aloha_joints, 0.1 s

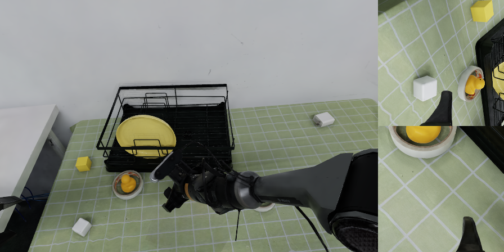R joints 53 126 -73 -87 8 86, 342 102 80, 46 45 -76, 76 -65 7, 46. L joints 69 90 -35 -61 57 40, 230 443 174, 67 -26 -69, 64 -27 72, 72. Camera 25 38 651, 68 3 -73, -2 -100 -6
[1.197, 1.573, -0.603, -1.058, 0.995, 0.703, 0.73, 0.930, 2.197, -1.273, -1.523, 0.135, 1.503, 0.46]

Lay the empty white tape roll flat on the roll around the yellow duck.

[1.197, 1.573, -0.603, -1.058, 0.995, 0.703, 0.73, 0.820, 2.104, -1.138, -1.643, 0.003, 1.474, 0.46]
